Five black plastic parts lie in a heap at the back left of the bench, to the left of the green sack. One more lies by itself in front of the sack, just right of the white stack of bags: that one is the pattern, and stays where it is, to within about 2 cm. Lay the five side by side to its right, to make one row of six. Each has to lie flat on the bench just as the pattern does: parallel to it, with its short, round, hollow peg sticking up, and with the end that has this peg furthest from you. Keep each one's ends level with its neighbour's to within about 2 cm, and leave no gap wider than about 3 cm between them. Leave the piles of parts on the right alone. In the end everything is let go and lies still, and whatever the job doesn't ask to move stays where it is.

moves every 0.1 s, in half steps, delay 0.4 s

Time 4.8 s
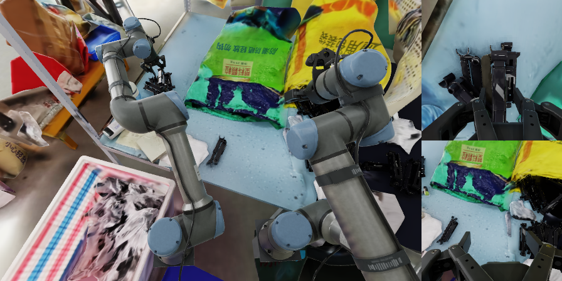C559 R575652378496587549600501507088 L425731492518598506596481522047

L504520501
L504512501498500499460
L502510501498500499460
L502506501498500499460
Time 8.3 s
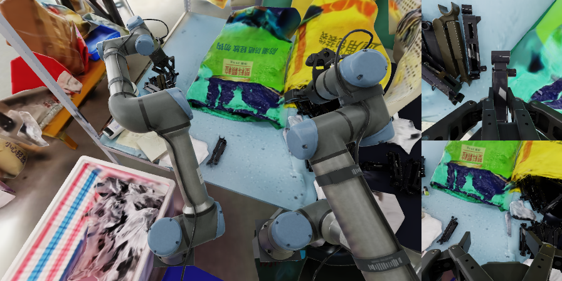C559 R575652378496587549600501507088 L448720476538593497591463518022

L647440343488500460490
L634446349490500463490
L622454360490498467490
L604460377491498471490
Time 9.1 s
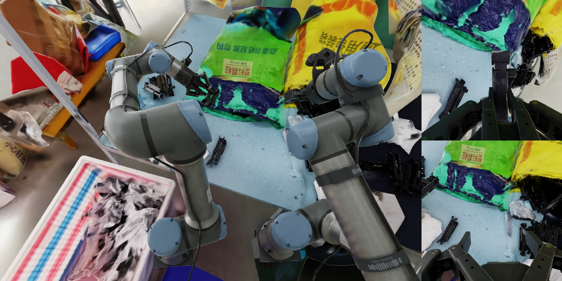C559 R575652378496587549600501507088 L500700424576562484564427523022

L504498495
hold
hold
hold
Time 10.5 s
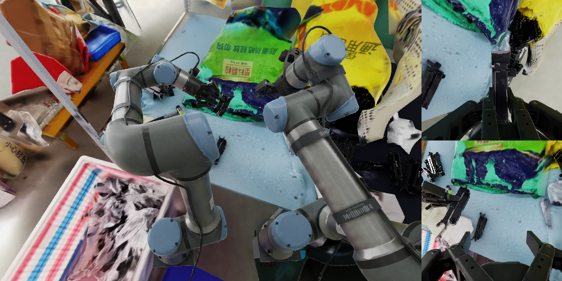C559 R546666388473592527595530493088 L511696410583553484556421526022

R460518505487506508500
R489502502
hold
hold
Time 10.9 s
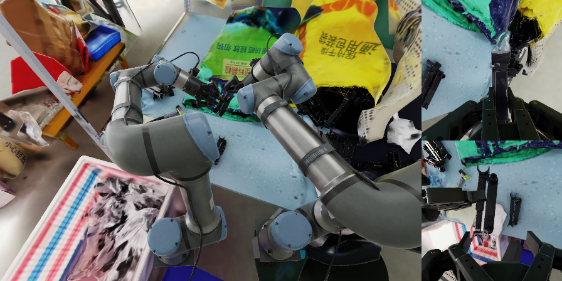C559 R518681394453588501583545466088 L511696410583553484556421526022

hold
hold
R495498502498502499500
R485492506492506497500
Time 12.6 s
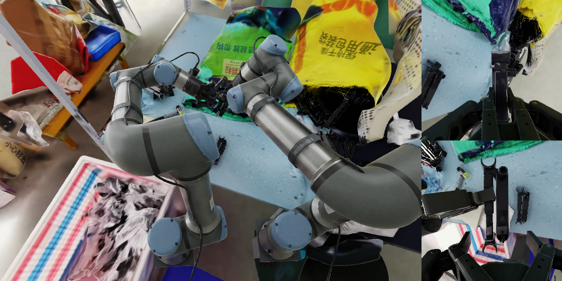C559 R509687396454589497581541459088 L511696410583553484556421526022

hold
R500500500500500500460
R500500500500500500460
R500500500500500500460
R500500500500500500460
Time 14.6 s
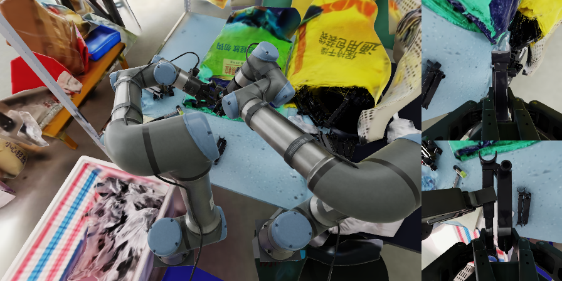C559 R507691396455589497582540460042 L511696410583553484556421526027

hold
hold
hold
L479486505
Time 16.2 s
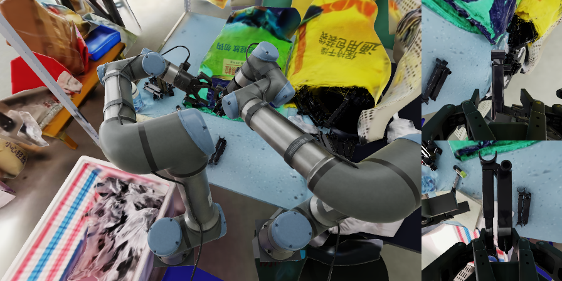C559 R507691396455589497582540460042 L501690412583554484556421526067

L381584599495470534500
L363590609495464539500
L350590616495456540500
L339586618497450539500
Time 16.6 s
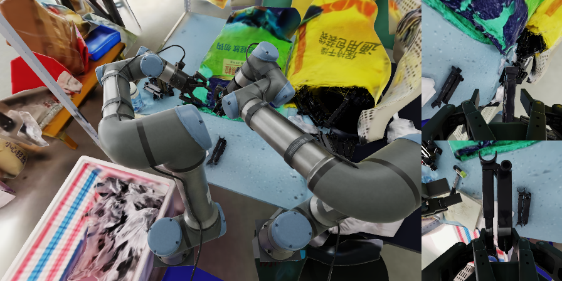C559 R507691396455589497582540460042 L492697420578562488562428532067

L334580614500448538500
L334572608503448535500
L340560595504448531500
L356550581506450525500
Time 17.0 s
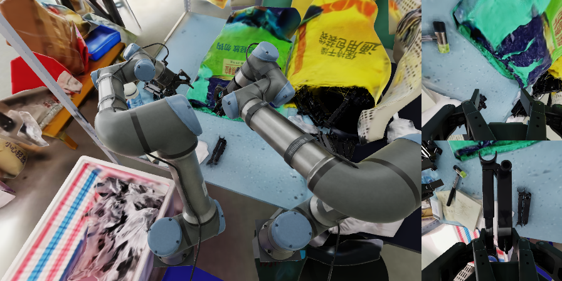C559 R507691396455589497582540460042 L468713440562579503568445549067

L376536565506456519500
L407526548506466515500
L442516529504480508500
L475508512501492503500
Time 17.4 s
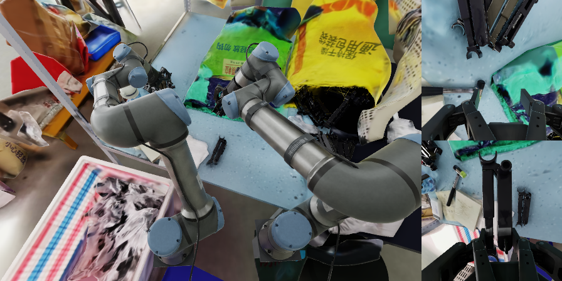C559 R507691396455589497582540460042 L438726459540589521558458569067

L490502503
hold
hold
hold
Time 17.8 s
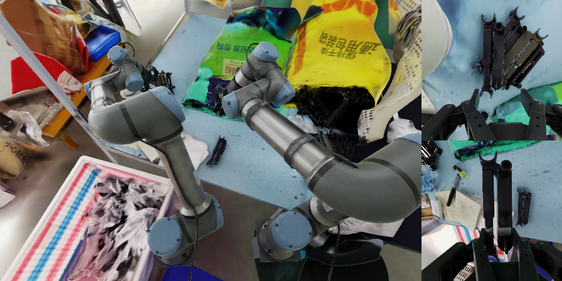C559 R507691396455589497582540460042 L423730467527591531548460578067

hold
R498514489499500496490
R494552462497500484490
R492604425498502468490
R497642398505502453490
R512660384514502446490
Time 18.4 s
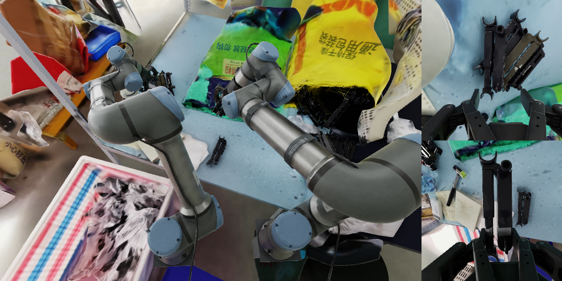C559 R507691395455589497582540460042 L422730467527591531547460578067

R532656388523502445490
R548640404530502451490
R552610429535500459490
R546578452531498471490
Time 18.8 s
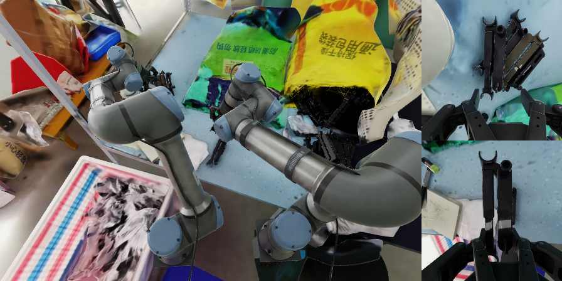C559 R506710382475597498589522459042 L422730467527591531547460578067

R530546474523498483490
R514520490511498493490
R503504499
hold
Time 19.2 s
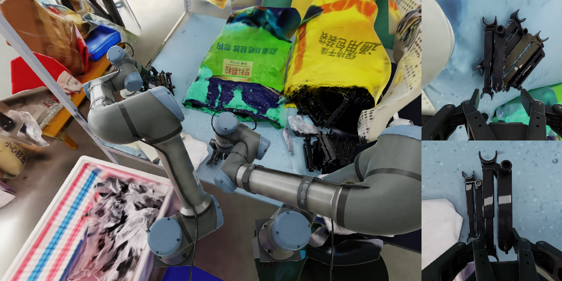C559 R515734365505598517592502460042 L422730467527591531547460578067

hold
hold
R497508501 L504512501501500504500
R497516501501500503490 L506524502501502509500
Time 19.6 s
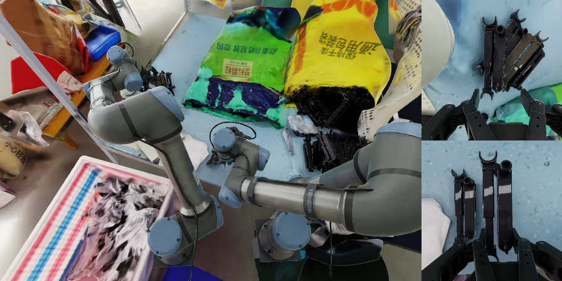C559 R517738363510597524592500461042 L422730467527591531547460578067

R497524501 L509534503501502511500
R499524502501500504490 L509534503501504511500
R499526504 L509534503501504509500
R499526502 L509534503501504509500
R499522502501500503490 L509530503499502508500
R500524500 L507524504
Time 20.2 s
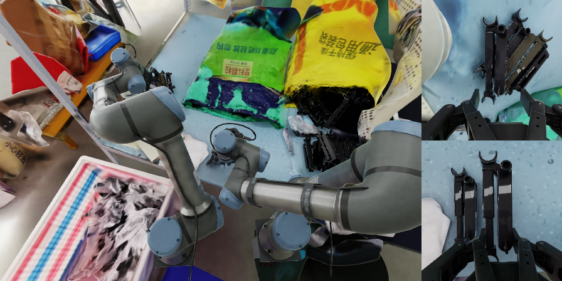C559 R517741364509597525592501462042 L423734468523592531550461578067

R500530500 L507520504
R500534500 L504520506
R500522500 L505512504
R502514501 L503512503
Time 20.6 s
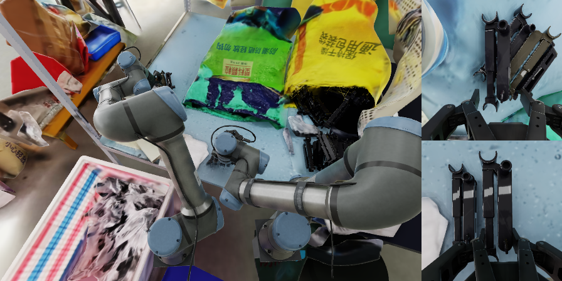C559 R517745364507597525592503462042 L424739469519593531553464577067

R503512499 L505512504
R503516499 L504516506
R500516500 L506516506
R500510500498502499514 L505510504500500500460
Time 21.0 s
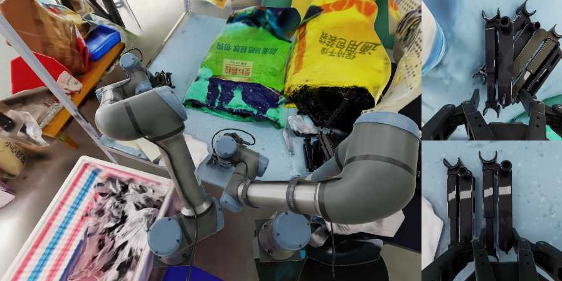C559 R516750364507597525592504462042 L424742469518593531553464577067

R500504500498502499508 L504504501500500500460
R500500500500500500508 L502500501500500500460
L502500501500500500460
L500500500500500500460
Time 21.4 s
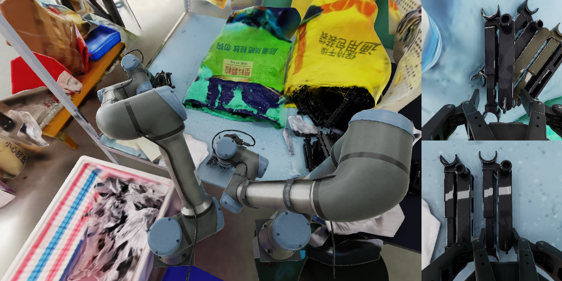C559 R517752364507597525592504462042 L425745470518593531553464577067

L500500500500500500460
L502500501500500500460
hold
hold
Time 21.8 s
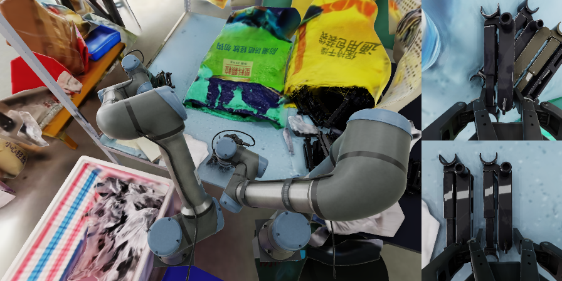C559 R517753364507597525592503461050 L425745470518593531553464577045

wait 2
R500490500 L500488500
R500480500 L500476500
R500472500 L500466500
R500472500 L500460500
R500472500 L500460500
R498472499 L500462500
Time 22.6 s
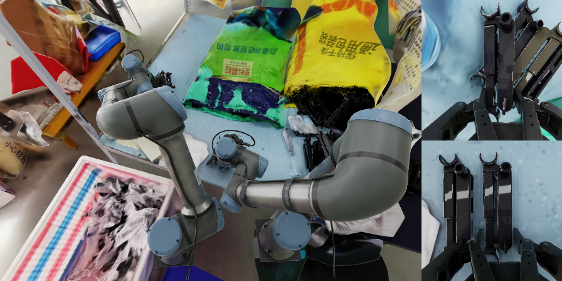C559 R517752364507597525592503462050 L425745470519593530553464577045

R497480501500500500520 L499476502
R497488501500500500520 L500488500
R499494502500502500519 L500494500
R500494500500502500506 L500496500
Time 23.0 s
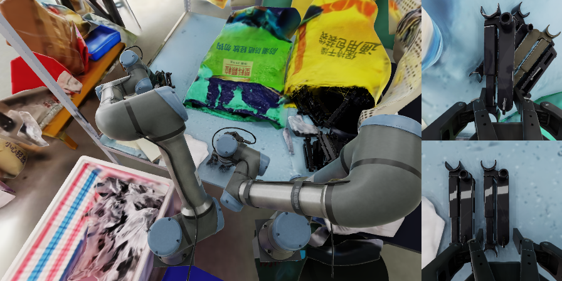C559 R517747364507597525592503462050 L425739470519593530553465577045

R500494500 L500494500
R500492500 L500496500
R499492502 L500496500
R499492502 L500496500
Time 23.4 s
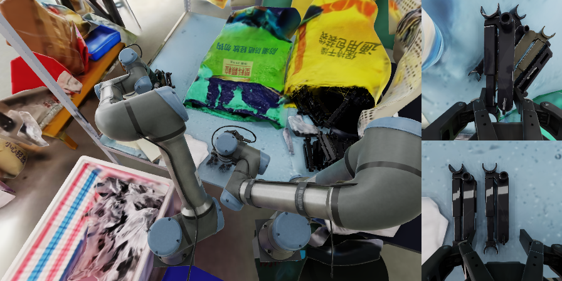C559 R517745364507597525592503461070 L425737470519593530553464577045

R499494502 L500496500
R500494500 L500496500
R499494502 L500496500
R499494502
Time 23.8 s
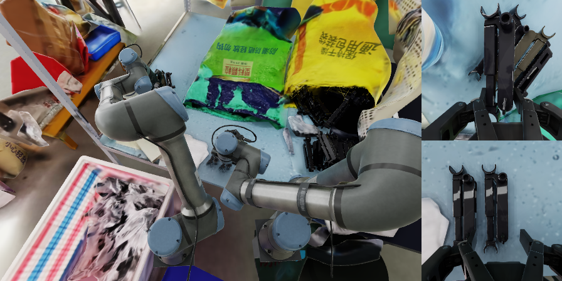C559 R517744364507597525592503461071 L425737470519593530553464577045

R499496502
hold
hold
hold
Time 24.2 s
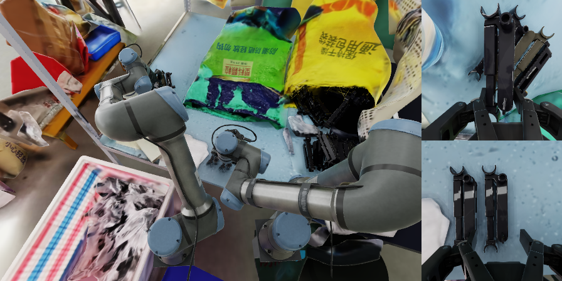C559 R517743364507597525592503461071 L425737470518593531553464577045

R503490510
R514468534498504499500
R531436570498508499500
R557402604498514499500
R591372624499518502500
R628348633499520502500
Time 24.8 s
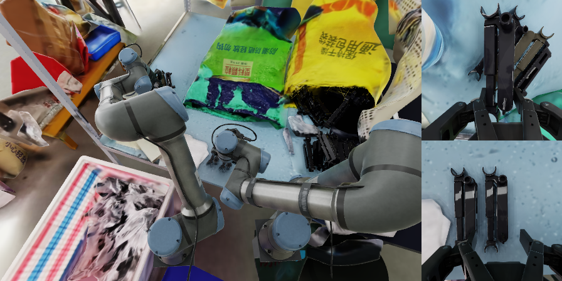C559 R517741365507597525592503461071 L425736470518593531553464577045

R661334623499520502500
R682330603500520500500
R688336573500520500500
R677354544503518499500
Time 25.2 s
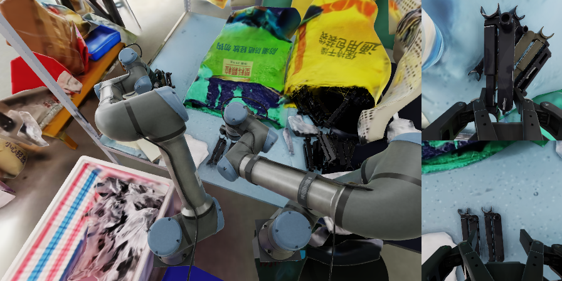C559 R529723384509597523588503453071 L425736470518593531553464577045

R645386520501512498500
R593428507501508498500
R542468502
R508494501
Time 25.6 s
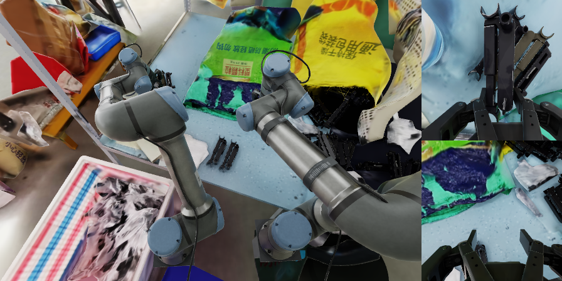C559 R561693401512597522581503442071 L425736470518593531553464577045

hold
hold
hold
L527492495499506502490
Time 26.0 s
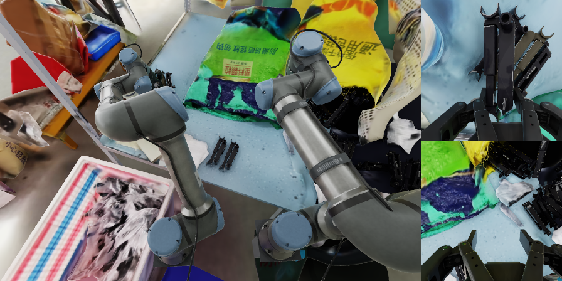C559 R577681403514597522578503438071 L425736470518593531553464577045

L600468473497520509490
L695440436493538519490
L768416391493552527490
L685442416495538520490
L688442389497542522490
L693442357496548524490
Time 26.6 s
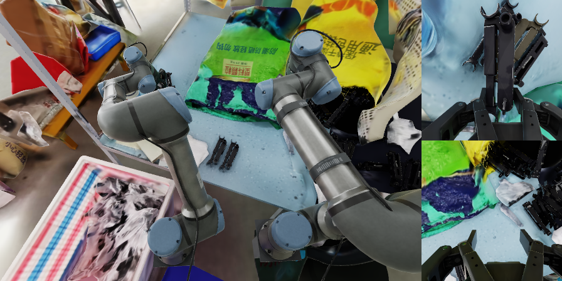C559 R577681403514597522578502438071 L436733467517594528560467573045

L673448371497542520490
L631458376498536518490
L606470382498532518490
L608468376498534518490
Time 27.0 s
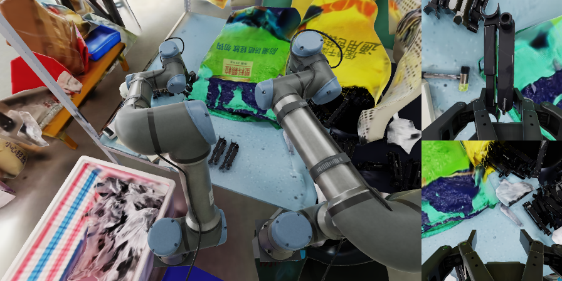C559 R577681403514597522578502438071 L474722449510597521582480554045

L544484445501516509490
L510498489
hold
hold
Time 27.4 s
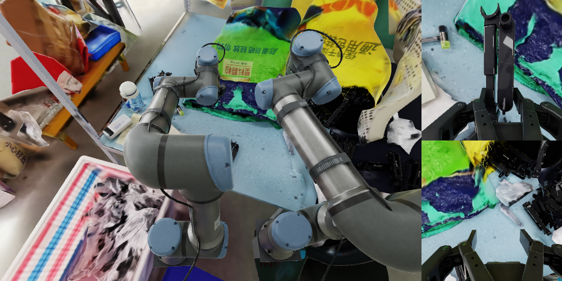C559 R577681403514597522578502438071 L501713424503598518594492532045

hold
L513510486499504502490
L549538445499518508490
L595574385500538519490
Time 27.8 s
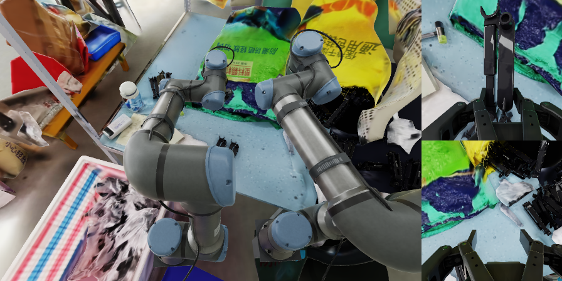C559 R577681403514597522578503438071 L505712420501598518596494528045

L621600326501556528490
L618610287503566533490
L592608269505568534490
L558594281509564530490
L529572317509552524490
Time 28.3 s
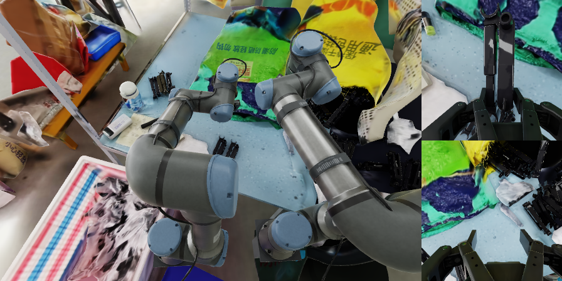C559 R577681403514597522578503438071 L515721407496598518599501513045

L511542383506534515490
L503518448502516507490
L499502489
hold
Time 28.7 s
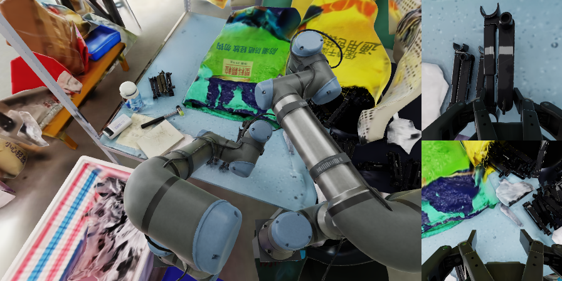C559 R577681403514597522578503438071 L531739367486596525594521473045

hold
hold
hold
L500512500503500497490
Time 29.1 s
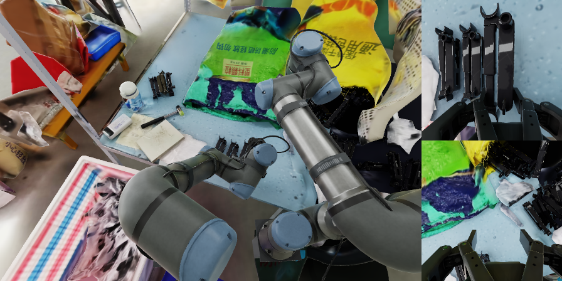C559 R577681403514597522578503438071 L532743356484595529589526463045

L500522500505500491490
L502532501504500493490
L502534501
L502534501
L500522500
L500514500
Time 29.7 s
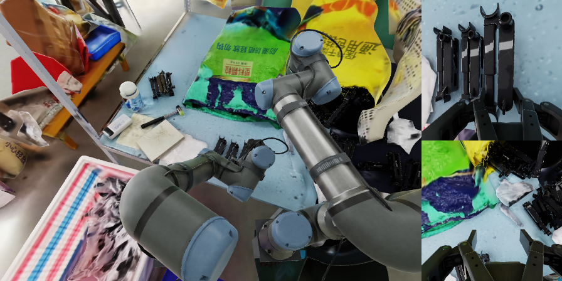C559 R577681403514597522578503438071 L532745356487594531590524464045

L500512500
L501516498
L500516500
L500510500500500500514
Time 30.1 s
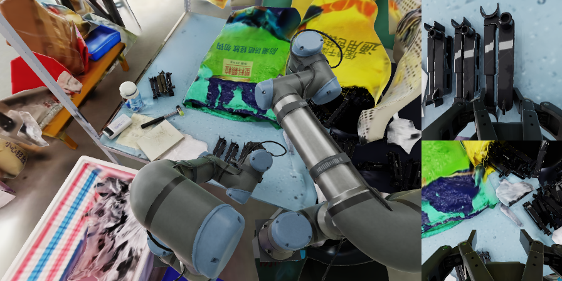C559 R577681403514597522578503438071 L532750356487594531590524464045

L500504500500500500508
L500500500500500500508
hold
L500488500
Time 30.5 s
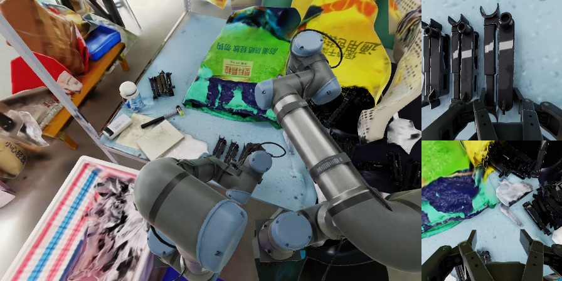C559 R577681403514597522578503438071 L532752356487594531590524464045

L500476500
L500466500
L502466501
L502470501
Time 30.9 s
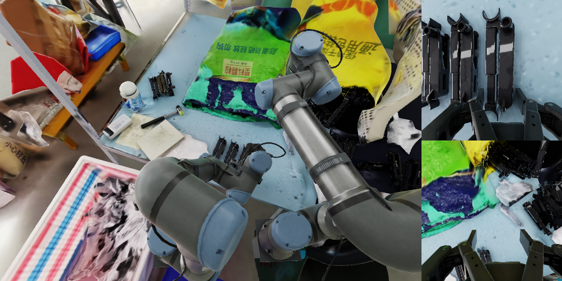C559 R577681403514597522578503438071 L532752356487594531590524464053

L501468503500500500517
L502468501500500500517
L501476503501500498516
L502490501
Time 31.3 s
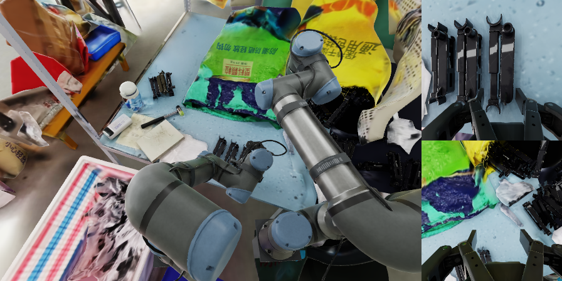C559 R577681403514597522578503438071 L532747356487594531590524464053

hold
hold
hold
L502500507
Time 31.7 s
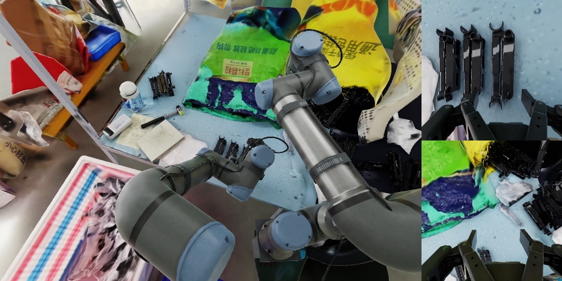C559 R577681403514597522578503438071 L532743356487594531590524464070

L505494527498498499500
L510488558494494498500
L513480591491490497500
L512476620489488494500
L505470646490486492500
L493466667488484492500
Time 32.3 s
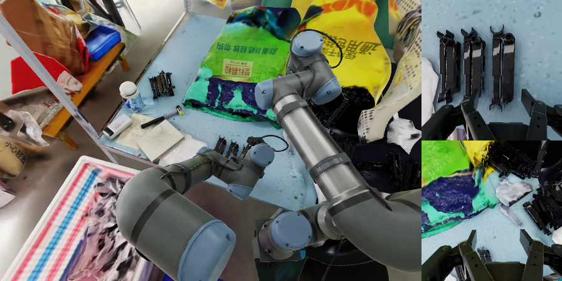C559 R577681403514597522578503438071 L532742359488594530591523464070

L479462683489484490500
L463460694487482489500
L444460701487480487500
L424458702486480485500
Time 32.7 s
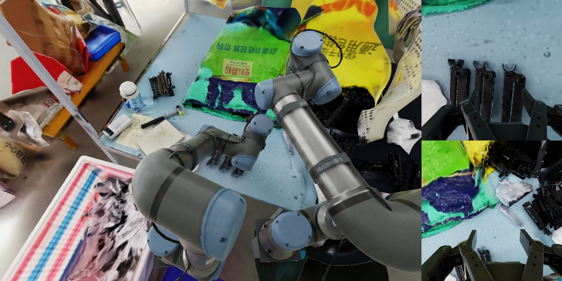C559 R577681403514597522578503438071 L534737381489597523594518470070

L403460695489480483500
L388462686491480484500
L376464669493480485500
L370466652493480485500
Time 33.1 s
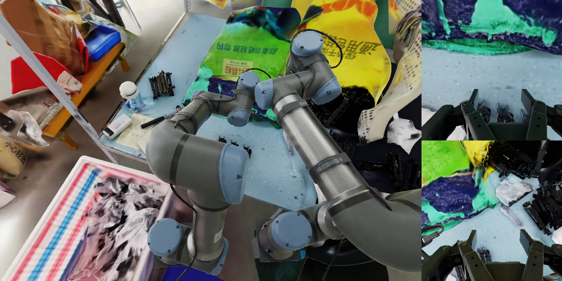C559 R577681403514597522578503438071 L527729416494599515598509480070

L368470630493482485500
L373474611494484487500
L383480589496486488500
L401484567497488490500
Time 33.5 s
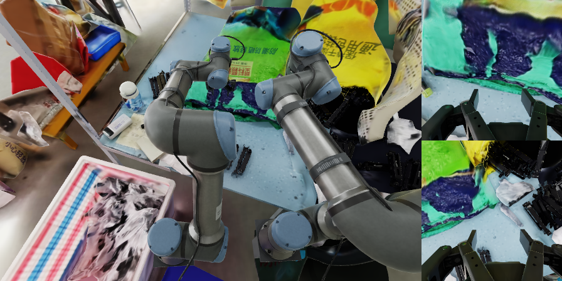C559 R577681403514597522578503438071 L507722449503600509600498493070

L424490548499492491500
L452494528499496496500
L477500511
L495502502
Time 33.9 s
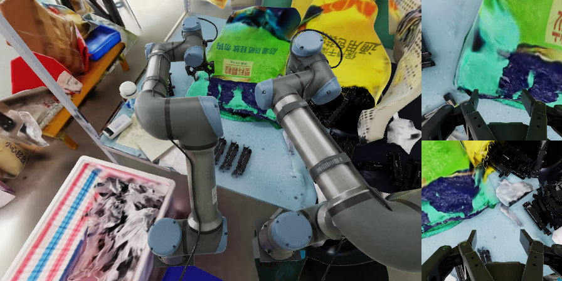C559 R577681403514597522578503438071 L484717469510599506599490503070

hold
hold
hold
hold
